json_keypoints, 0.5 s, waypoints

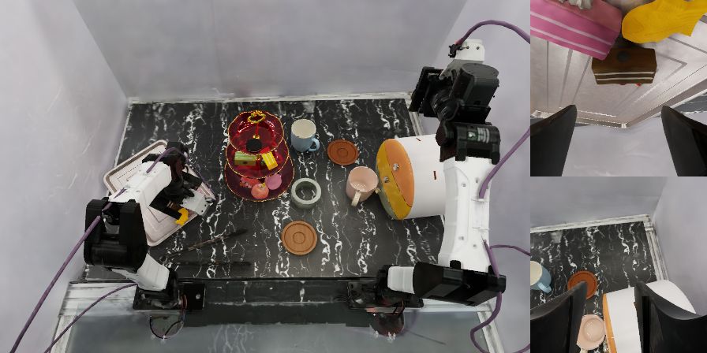R 379 -361 408, 94 -13 -32, -14 -99 0, 48. L 296 336 69, 10 16 -98, -92 40 -2, 85. Camera -161 9 965, 50 2 -86, -1 -100 -3
{"right": {"points": [266.2, -344.9, 446.3, 383.6, -326.9, 408.1, 374.0, -394.6, 408.0]}, "left": {"points": [284.7, 316.1, 186.9, 248.6, 356.8, 67.8, 344.4, 314.9, 70.3]}}

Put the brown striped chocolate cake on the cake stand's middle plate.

{"right": {"points": [266.3, -344.9, 446.5, 383.6, -326.8, 408.1, 374.2, -394.4, 408.0]}, "left": {"points": [286.7, 317.2, 145.9, 248.5, 356.6, 26.9, 345.2, 315.6, 28.7]}}
